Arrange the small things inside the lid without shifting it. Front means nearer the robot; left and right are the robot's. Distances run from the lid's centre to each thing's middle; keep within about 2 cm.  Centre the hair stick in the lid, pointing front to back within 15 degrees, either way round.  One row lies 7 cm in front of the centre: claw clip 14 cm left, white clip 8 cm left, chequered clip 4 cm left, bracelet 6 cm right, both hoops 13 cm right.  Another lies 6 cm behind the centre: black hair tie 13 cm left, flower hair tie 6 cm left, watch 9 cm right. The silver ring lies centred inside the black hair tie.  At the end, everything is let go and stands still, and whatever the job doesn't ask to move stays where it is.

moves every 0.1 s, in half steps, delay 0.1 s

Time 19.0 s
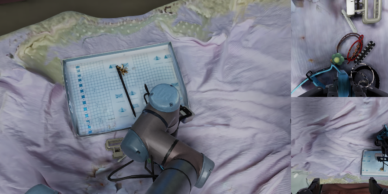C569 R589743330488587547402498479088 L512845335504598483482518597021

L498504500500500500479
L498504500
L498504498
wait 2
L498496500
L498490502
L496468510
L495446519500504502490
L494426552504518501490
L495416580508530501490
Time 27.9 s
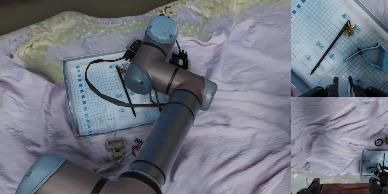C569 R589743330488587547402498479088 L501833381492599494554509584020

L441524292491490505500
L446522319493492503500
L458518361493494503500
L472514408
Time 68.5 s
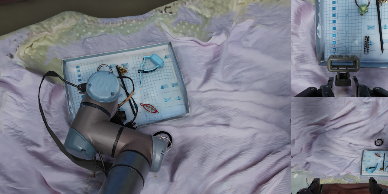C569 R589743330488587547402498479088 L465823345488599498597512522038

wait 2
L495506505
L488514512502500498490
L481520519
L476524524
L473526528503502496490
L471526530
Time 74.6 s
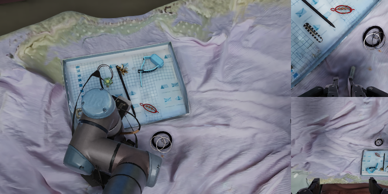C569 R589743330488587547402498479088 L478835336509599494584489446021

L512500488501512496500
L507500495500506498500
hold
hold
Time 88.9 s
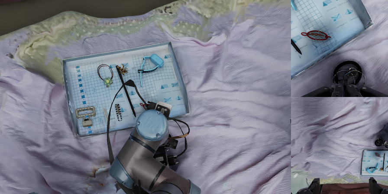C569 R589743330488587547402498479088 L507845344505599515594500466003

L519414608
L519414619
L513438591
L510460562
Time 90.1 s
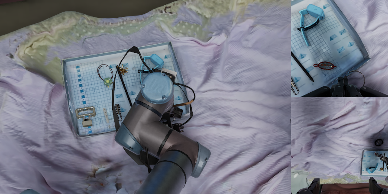C569 R589743330488587547402498479088 L510831361506599515594500466003

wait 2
L501508508
L503514517
L504520527
L504522535
L506524539
L505526541
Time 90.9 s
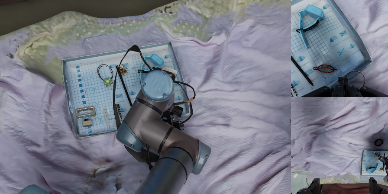C569 R589743330488587547402498479088 L510833363505599515594500466003

L505526541
L507526542
L507528542
L508528540
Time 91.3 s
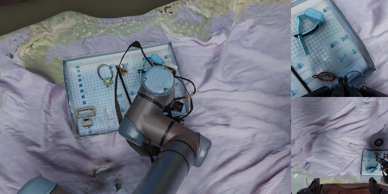C569 R589743330488587547402498479088 L511837369505599515594500466003

L506528539
L506530539
L505534533
L504538527
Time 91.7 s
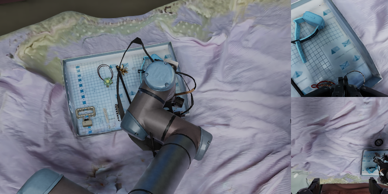C569 R589743330488587547402498479088 L512840373505599515594500466003

L505542521
L504542515
L502534511
L503528509
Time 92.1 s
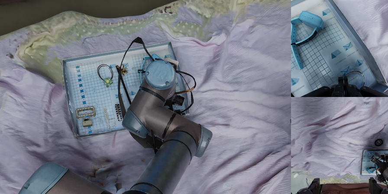C569 R589743330488587547402498479088 L512845376505599515594500466003

L501522506
L501514504500500500514
L501508504500500500511
L500504502500500500511
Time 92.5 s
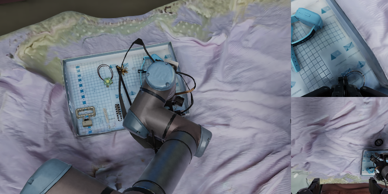C569 R589743330488587547402498479088 L512848377505599515594500466003

L500502502500500500511
hold
hold
hold
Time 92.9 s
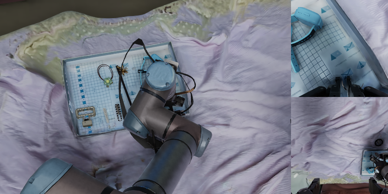C569 R589743330488587547402498479088 L512849377505599515594500466014

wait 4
L500490498
L501480496
L500466490500498500500
L499454484500494500500
L499452471498482500500
L499454459494470501500
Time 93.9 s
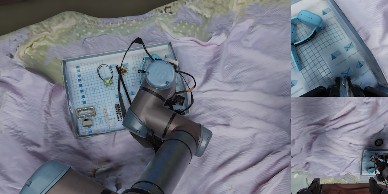C569 R589743330488587547402498479088 L512846376505599515595500467014

L500466465494472501500
L500476474496480501500
L501486484498488500500
L499492492500494500500
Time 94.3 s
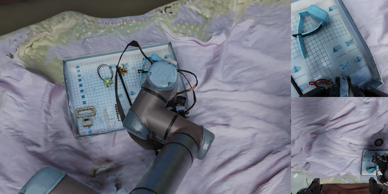C569 R589743330488587547402498479088 L512842373504599513597499477014

L501496496
L500496498
hold
hold
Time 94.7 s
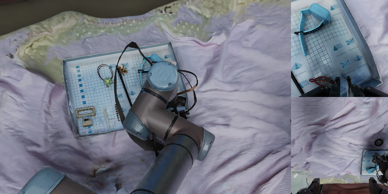C569 R589743330488587547402498479088 L512841372503599513598499479014

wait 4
L501500494498498500500
L502498478496488499500
L503492456492474499500
L503488430490460498500
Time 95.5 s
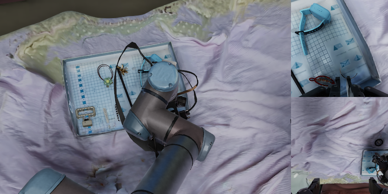C569 R589743330488587547402498479088 L512840371503599513598499481014

L503484407488448498500
L502482391486438498500
L501482385486434500500
L498484386488436500500
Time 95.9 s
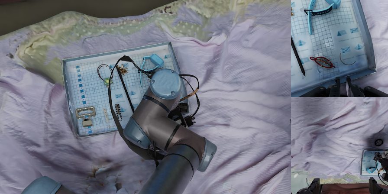C569 R589743330488587547402498479088 L513838361502600509600498501014

L496488398490442500500
L495492420492454501500
L497494447494470501500
L497498469496482501500
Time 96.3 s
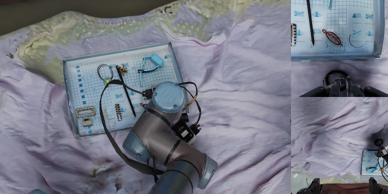C569 R589743330488587547402498479088 L512837349500600505597499525014

L499498484498490502500
L499500492
L499500496
hold
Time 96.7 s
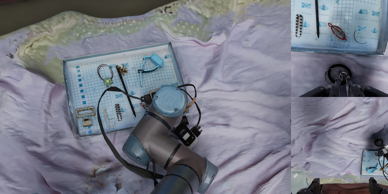C569 R589743330488587547402498479088 L512836346500600503595499530014

hold
hold
hold
L500512498504492501500
L500524498506484503500
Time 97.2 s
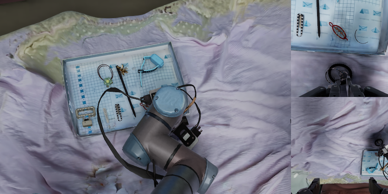C569 R589743330488587547402498479088 L512836346499600503595500531014

L502534498510476504500
L502544498509476506500
L500550500507478505500
L500552500505482505500
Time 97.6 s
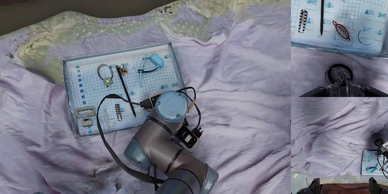C569 R589743330488587547402498479088 L512840345497600506592500539014

L500552502506486503500
L500544502504490503500
L500536502502494500500
L500526500
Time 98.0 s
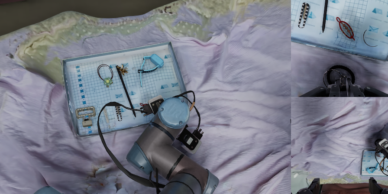C569 R589743330488587547402498479088 L512845346495600508589500545014

L500518500
L500512500
L500508500
L500506500500500500486
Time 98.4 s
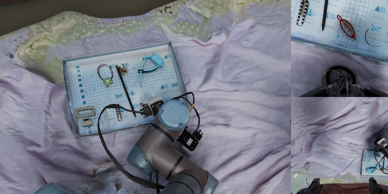C569 R589743330488587547402498479088 L512847346495600509589500546014

L500504500500500500486
L500502500500500500486
hold
hold
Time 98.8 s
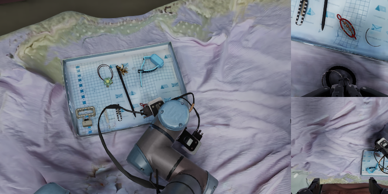C569 R589743330488587547402498479088 L512848346496600509589500546003

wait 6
L500492500
L500486500
L503468505
L506452511
L520432550
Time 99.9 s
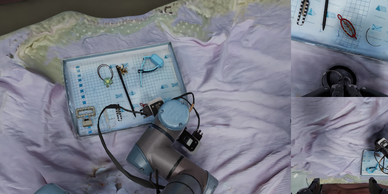C569 R589743330488587547402498479088 L512847345495600508589500546003

L531414586
L535410607
L538412616
L528438588
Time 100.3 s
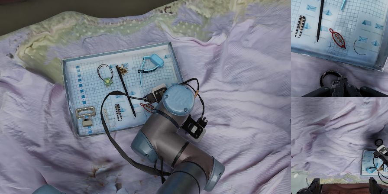C569 R589743330488587547402498479088 L514839352495600509589500546003

L519458560
L511478534
L505490517
L503496509
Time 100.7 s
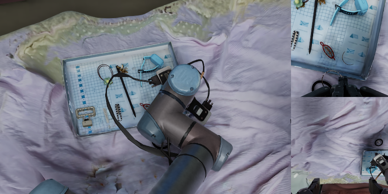C569 R589743330488587547402498479088 L518831362495600509589500546003

L501498504
hold
hold
hold
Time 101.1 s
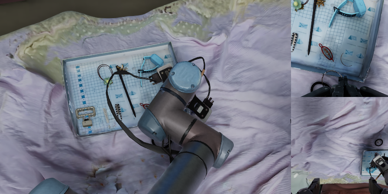C569 R589743330488587547402498479088 L518831363495600509589500546003

hold
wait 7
L502506511
L505514519
L510520528
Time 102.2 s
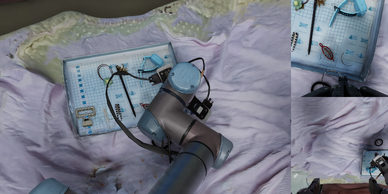C569 R589743330488587547402498479088 L518831363496600509589500546003

L511528534
L510532536
L510532538
L510534538
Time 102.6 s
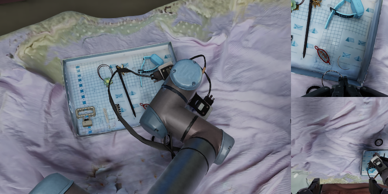C569 R589743330488587547402498479088 L519834367496600509589500546003

L510534538
L510534538
L510536538
L510536538
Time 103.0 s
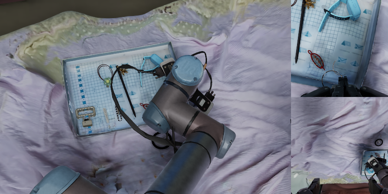C569 R589743330488587547402498479088 L521837371496600509589500546003

L510536538
L509540532
L506544525
L503548521
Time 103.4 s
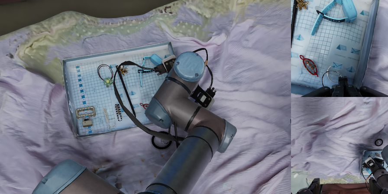C569 R589743330488587547402498479088 L522841375496600509589500546003

L502542514
L500536510
L499530508
L499522506500500500517
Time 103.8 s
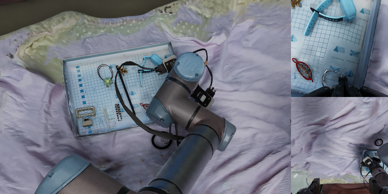C569 R589743330488587547402498479088 L522846377496600509589500546003

L497516504500500500517
L498510502500500500517
L498506502500500502517
L498506502500500502505
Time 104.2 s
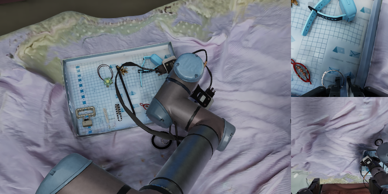C569 R589743330488587547402498479088 L522847377496600509589500546017

L498506500
L498506500
hold
hold
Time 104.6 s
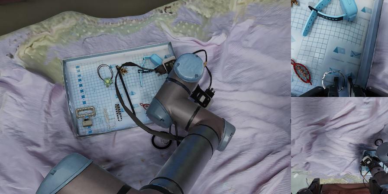C569 R589743330488587547402498479088 L522848377495599509589500546019

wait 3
L502488500
L502478498
L501454492
L498432488500504498500
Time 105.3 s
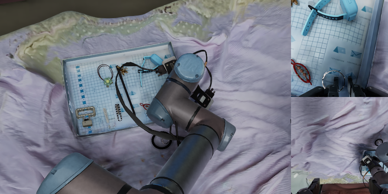C569 R589743330488587547402498479088 L522848377495599508589501546019

L491428478500518500500
L483434467500532502500
L484452471500530502500
L487468478500522502500
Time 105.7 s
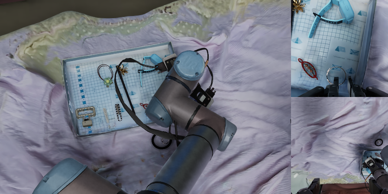C569 R589743330488587547402498479088 L521840375495599509592501540019

L492482487500514500500
L495490491500506500500
L497494495
L498494498
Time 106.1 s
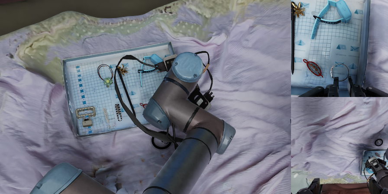C569 R589743330488587547402498479088 L520838373495599509594502533019

L500496500
hold
hold
hold
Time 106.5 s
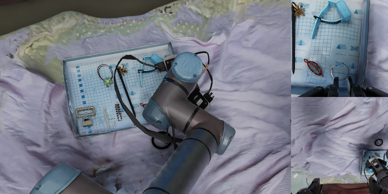C569 R589743330488587547402498479088 L520837373495599509594501533019

hold
L497500495500504500500
L489500480500518502500
L474500459499534504500
L460500435499554506500
L447502412499572506500
L438504397499584508500
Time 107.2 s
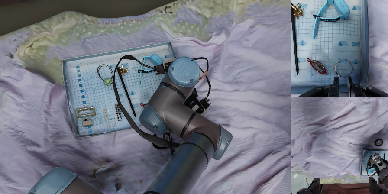C569 R589743330488587547402498479088 L518837370495599509597502525019

L431504387499588508500
L431506387499586508500
L437506399499578508500
L452506419499560506500
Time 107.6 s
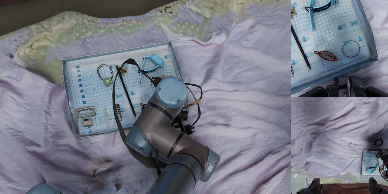C569 R589743330488587547402498479088 L510837356496599511599506486019

L468504446499540504500
L481504467500524502500
L491502482500512502500
L495502491500506500500
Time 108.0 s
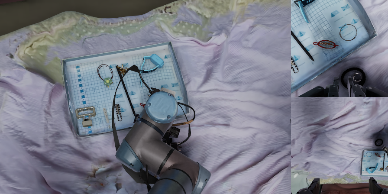C569 R589743330488587547402498479088 L505838349496599511594507467019

L499502496
hold
hold
hold
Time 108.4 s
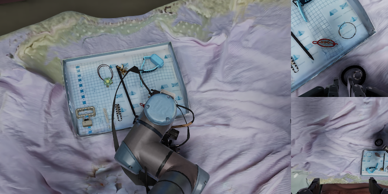C569 R589743330488587547402498479088 L505838348496599511593507465019

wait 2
L500512502500512502500
L499524504500524502500
L499536504500528502500
L497546504499528504500
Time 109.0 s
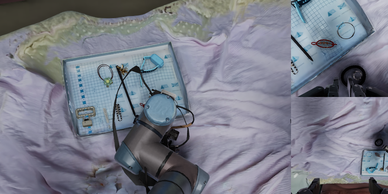C569 R589743330488587547402498479088 L505839348497599512592508461019

L497548504500526502500
L497550504500524502500
L497548504500520502500
L497540504500514502500
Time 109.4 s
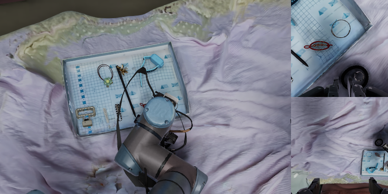C569 R589743330488587547402498479088 L505844348497599512587508451019

L497534504500510502500
L498524502
L498518502
L498512502
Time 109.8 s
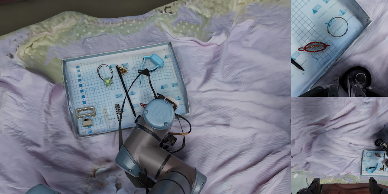C569 R589743330488587547402498479088 L505848349497599512584509446019

L498508500
L498506500500500500481
L498504500500500500481
L498504500500500500481
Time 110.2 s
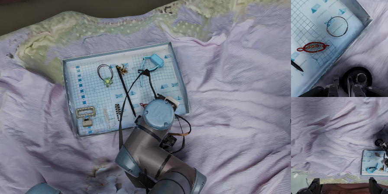C569 R589743330488587547402498479088 L505849349497599512584509446019

hold
L500502500500500500493
L500502500500500500493
L500502500500500500493
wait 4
L500494498
L500486498
L496466497
L494446499
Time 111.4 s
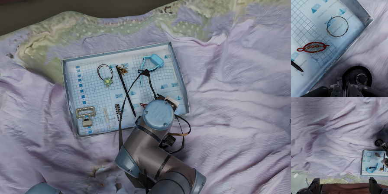C569 R589743330488587547402498479088 L504849349497599512584509446007

L475430518495506505493
L456422535492512511493
L458438534492512511493
L467454527495508507493
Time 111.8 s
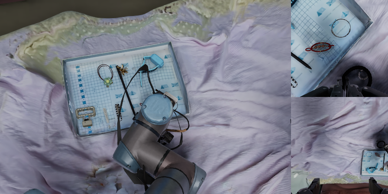C569 R589743330488587547402498479088 L503844350496599511583509445007

L481470517497506506493
L490482511
L497488506
L499490504
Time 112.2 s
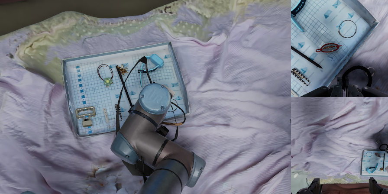C569 R589743330488587547402498479088 L498839353493599508580511441007

L502492502
L502494502
hold
hold
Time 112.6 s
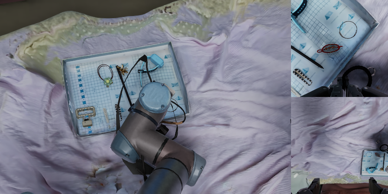C569 R589743330488587547402498479088 L498838353492599509580511441006

L502502498500500498495
L500502498
hold
L500500500
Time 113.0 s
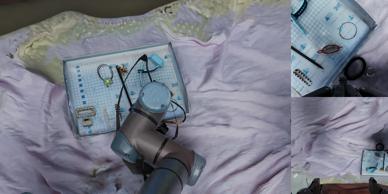C569 R589743330488587547402498479088 L499837353493599509580511441000

hold
hold
hold
L502502498506484499514
L505504497513470496500
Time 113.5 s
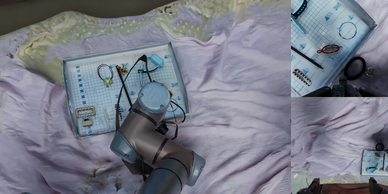C569 R589743330488587547402498479088 L499838353493599509580511441000

L505508495517456493507
L505510493522446491507
L505510493522442489500
L505512493524438488500
